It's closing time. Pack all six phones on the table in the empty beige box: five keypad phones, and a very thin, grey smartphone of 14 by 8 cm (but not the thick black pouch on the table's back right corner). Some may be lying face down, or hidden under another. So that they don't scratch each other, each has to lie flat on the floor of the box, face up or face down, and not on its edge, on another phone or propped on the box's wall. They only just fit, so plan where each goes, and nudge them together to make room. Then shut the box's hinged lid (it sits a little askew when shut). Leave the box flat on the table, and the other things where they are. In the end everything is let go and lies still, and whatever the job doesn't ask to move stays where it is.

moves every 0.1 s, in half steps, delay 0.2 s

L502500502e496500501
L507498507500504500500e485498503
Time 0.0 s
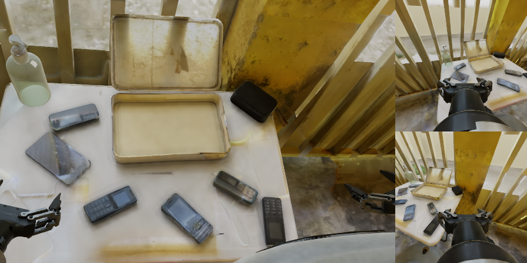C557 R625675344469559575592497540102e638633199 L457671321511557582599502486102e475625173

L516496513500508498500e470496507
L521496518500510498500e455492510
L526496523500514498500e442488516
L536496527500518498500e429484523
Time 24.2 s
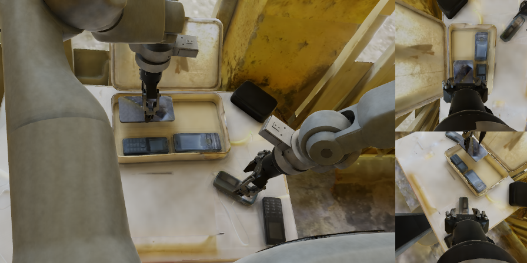C557 R563704346475596513546500589066e640562340 L504703391500600500517500401078e473569330

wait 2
R500504500500500500490 L500506502
R500510500500498500490 L500512502
R500518500500498500493 L500526500
R502526500 L500532500500502500490
R502528500 L498536500
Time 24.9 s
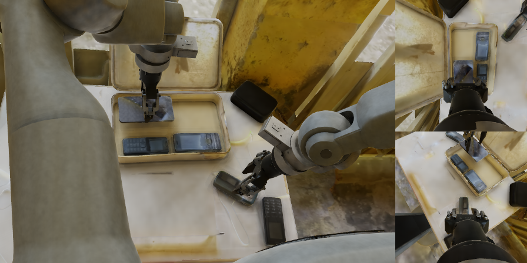C557 R563705346475596513546500589058e639563341 L504705391500600500517500402078e474570331

R502528500 L498534502
R500526500 L498530500
R502522498 L498526500
R502514500 L498516500
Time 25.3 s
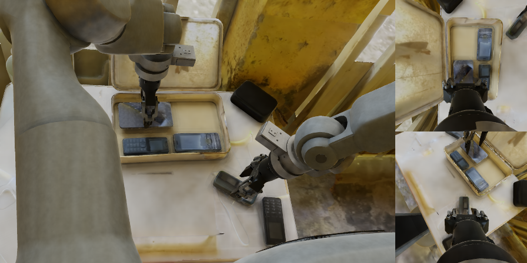C557 R563710346475596513546500589057e638566342 L504711391500600500517500401078e475575331

R502510500 L498510500
R502506502500500500475 L498504502500502500514
R502504500500500500475 L498502500500502500505
R500502500500500500482
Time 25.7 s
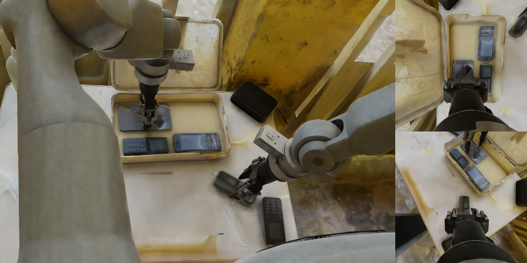C557 R563712346475596513546500589053e637568343 L504714391500600500517500401079e475577332

R500502500500500500489
R500502500500500500489
R500502500500500500489
hold
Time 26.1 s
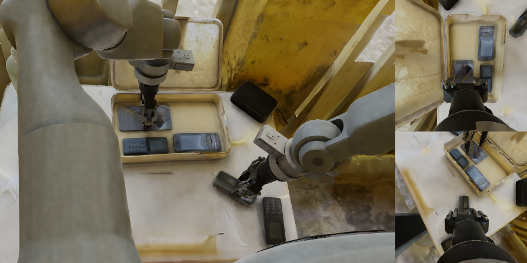C557 R563713346475596513546500589043e637568343 L504714391500600500516500401083e475577332

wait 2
R500490500 L500486500
R500478500 L500470500
R500458502 L500466498500498500460
R497444504 L501472492500498500460
R489440506502496500490 L505486474500500500460
R482442509502492500490 L507496465500500500460
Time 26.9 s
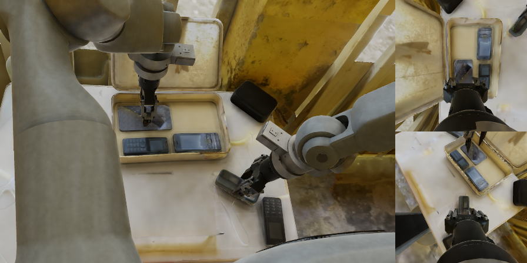C557 R564708346476596512546500589043e638564341 L503709391500600501516501401063e474573331

R470462517500486500490 L508502455498500500465
R463480522500480500490 L510500455498500500478
R462490528502478500490 L510500459498500498493
R464494528502480500490 L509500461
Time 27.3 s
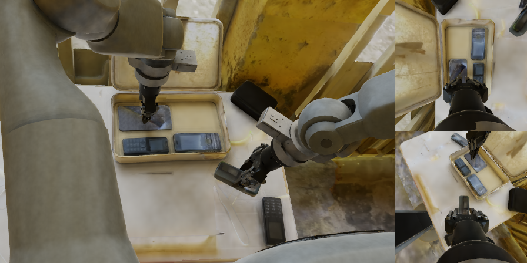C557 R560699347475596510539501592043e637558340 L504708385499600501516501401010e471569330

R465496526502480500490 L504508476
R467498522502482500490e447482510 L504512489
R479498514502488500490e456480506 L503512496e515498505
R485496517502490498490 L502512498e517498505
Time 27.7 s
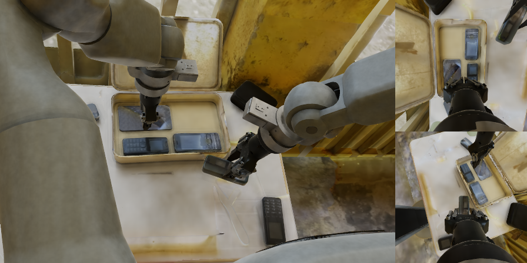C557 R553699351473596506524500597043e631556342 L505709379500600500516500401004e468568329

R485498515500490500490 L500510502
R483498515502490500490 L497510504
R486498512502494500490 L500510500
R487498506500494500490 L502508500
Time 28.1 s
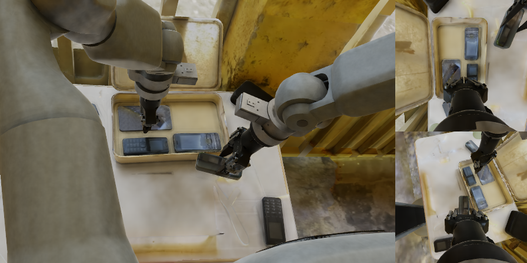C557 R549699353473596505516500599043e624554343 L505711379500600500516500401004e470568329

R487498506500494500490 L502508500
R487498506500494500490 L502508500
R487498506500494500490 L502506500
R491498506 L502504500
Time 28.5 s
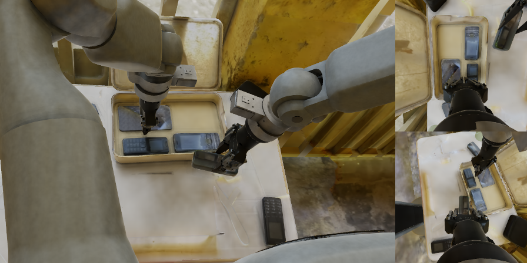C557 R547699355473596504512500599043e622554343 L505712378500600500516500401004e470569329

R495500503 L502504500500500500540
L502502500500500500540
L500500500500500500534
L500500500500500500515
